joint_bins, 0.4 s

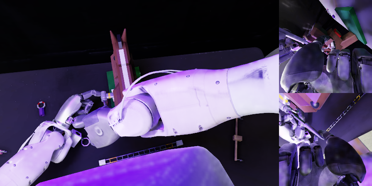R joints 120 -11 -41 101 -118 -5 10, 362 80 152, 34 0 -94, 0 -100 0, 10, tips -44 -82 191, -42 -103 196, -27 -77 97, -7 -80 92, 12 -87 82. L joints 46 -42 14 72 -60 -22 33, 476 84 95, 10 -96 -26, 100 10 1, 12, tips -44 81 186, -43 108 192, -27 81 96, -7 82 90, 12 88 79. Camera 173 13 798, 42 -6 -91, -13 -99 0

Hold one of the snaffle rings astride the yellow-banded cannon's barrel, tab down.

124 126 132 123 125 130 133 5 128 128 128 128 128 128 128 128 128 128 128 128 128 128 128 128 128 128 128 128 128 128 0 128 128 128 128 128 128 128 128 128 128 128 128 128 128 128
